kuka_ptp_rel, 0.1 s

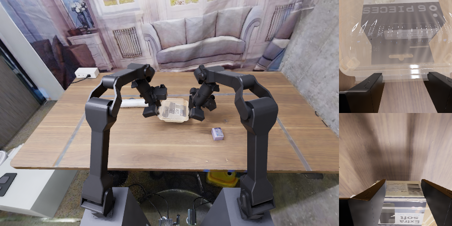R joints 16 119 95 -58 -21 111, 396 -72 69, 3 39 -92, -100 7 0, 47. L joints -14 126 106 -67 24 80, 410 75 68, -5 -40 -91, -100 9 1, 48. Camera -146 5 631, 69 3 -72, 1 -100 -2

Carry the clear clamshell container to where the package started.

R: PTP_REL {A1 -2.42, A2 3.26, A3 4.83, A4 -3.36, A5 -0.58, A6 -4.71}
R: GRIP(47.4)
L: PTP_REL {A1 -1.56, A2 2.17, A3 3.16, A4 0.40, A5 -0.42, A6 -3.71}
L: GRIP(47.7)
